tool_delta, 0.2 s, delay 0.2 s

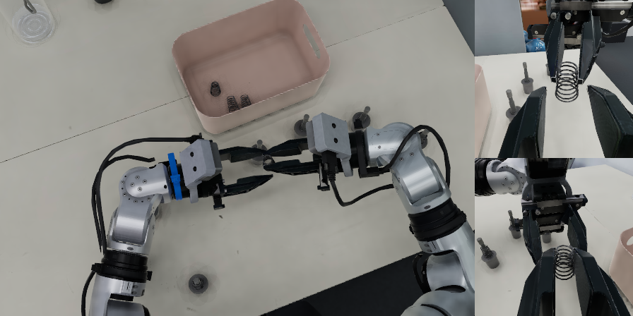R 48 783 253, -96 28 -4, -4 2 100, 15. L 35 799 250, 98 6 21, 21 -2 -98, 33. Camera 954, 0 95 31, 100 0 0

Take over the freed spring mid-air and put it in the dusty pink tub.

R505559497471485510485 L504513494511491499501
